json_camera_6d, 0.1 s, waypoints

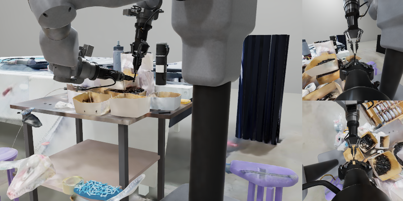R -63 -126 1146, -16 98 8, -60 -16 79, 11. L -76 -91 1147, 78 11 62, 59 23 -78, 5. Camera 285, 0 -98 -20
{"right": {"position": [-0.063, -0.126, 1.146], "rotation": [-0.786, -0.077, -0.614, -0.598, -0.160, 0.785], "gripper": 0.011}, "left": {"position": [-0.076, -0.091, 1.147], "rotation": [0.226, -0.968, -0.113, 0.589, 0.228, -0.775], "gripper": 0.005}}

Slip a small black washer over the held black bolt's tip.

{"right": {"position": [-0.066, -0.119, 1.147], "rotation": [-0.787, -0.077, -0.613, -0.597, -0.161, 0.786], "gripper": 0.005}, "left": {"position": [-0.076, -0.090, 1.147], "rotation": [0.227, -0.968, -0.107, 0.591, 0.224, -0.775], "gripper": 0.000}}
